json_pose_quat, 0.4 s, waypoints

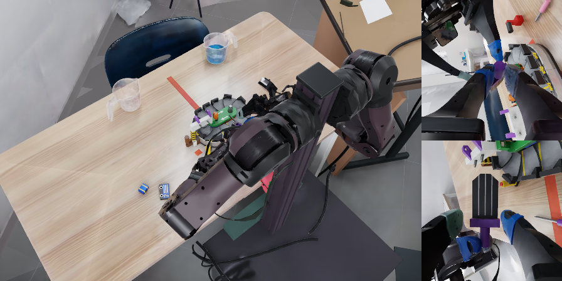R 224 -10 160, 47 70 -54, -22 -50 -84, 41. L 189 14 156, 35 -88 -32, -19 26 -95, 11. Camera -261 462 1105, 43 -31 -85, -59 -81 0
{"right": {"position": [0.224, -0.010, 0.160], "rotation": [0.454, -0.849, 0.215, -0.162], "gripper": 0.041}, "left": {"position": [0.189, 0.014, 0.156], "rotation": [0.089, -0.185, 0.790, -0.578], "gripper": 0.011}}

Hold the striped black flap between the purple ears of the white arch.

{"right": {"position": [0.209, -0.034, 0.176], "rotation": [0.449, -0.852, 0.216, -0.161]}, "left": {"gripper": 0.000}}
